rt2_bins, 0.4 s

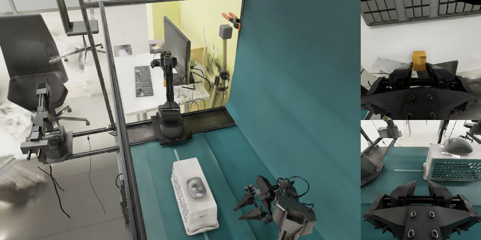R 108 -147 91, -90 0 -44, 0 100 0, 33. L 114 1014 15, -1 1 -100, 22 98 0, 40. Camera -261 -604 1009, 22 74 -64, 96 -28 0

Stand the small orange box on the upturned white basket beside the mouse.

0 128 128 128 128 128 128 137 128 124 168 127 128 125 255
